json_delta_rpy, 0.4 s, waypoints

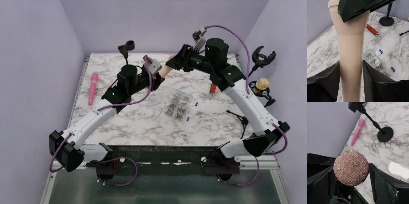R 326 -25 398, 62 74 -25, 48 -61 -63, 51. L 302 20 337, 61 -79 -12, -79 -59 -13, 34. Camera -186 60 936, 51 -1 -86, 0 -100 1

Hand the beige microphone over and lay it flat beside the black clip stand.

{"right": {"position": {"x": -15.0, "y": -9.9, "z": -5.0}, "rotation": {"roll": -0.2, "pitch": 0.0, "yaw": 0.1}, "grip": 0.92}, "left": {"position": {"x": 2.0, "y": 0.0, "z": -2.0}, "rotation": {"roll": 0.2, "pitch": 0.1, "yaw": 0.4}, "grip": 0.00}}
